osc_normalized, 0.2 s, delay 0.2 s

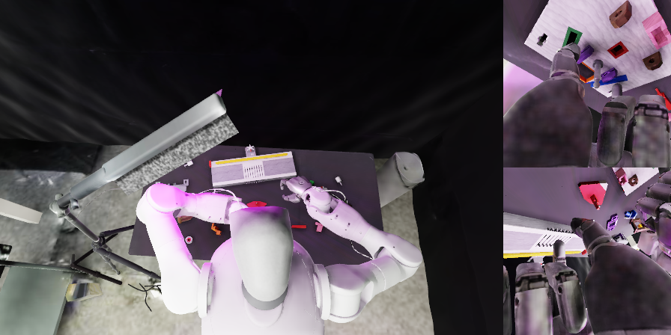R 406 -103 123, 6 37 -93, -99 -12 -11, 25, tips -43 -79 197, -42 -111 197, -26 -79 97, -5 -80 91, 14 -85 82. L 251 6 36, 0 -1 -100, 2 -100 1, 71, tips -51 63 195, -53 149 195, -22 83 95, -3 85 90, 15 90 78. Camera 7 29 1301, 40 1 -91, 1 -100 -1

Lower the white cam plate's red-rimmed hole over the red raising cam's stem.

[0.000, 0.000, 0.000, 0.000, 0.000, 0.000, 0.45, 0.000, 0.000, 0.000, 0.000, 0.000, 0.000, 0.000, 0.000, 0.000, 0.000, 0.000, 0.000, 0.000, 0.000, 0.000, 0.004, -0.002, -0.021, 0.000, 0.000, 0.000, -0.49, 0.000, 0.000, 0.000, 0.000, 0.000, 0.000, 0.000, 0.000, 0.000, 0.000, 0.000, 0.000, 0.000, 0.000, 0.000]
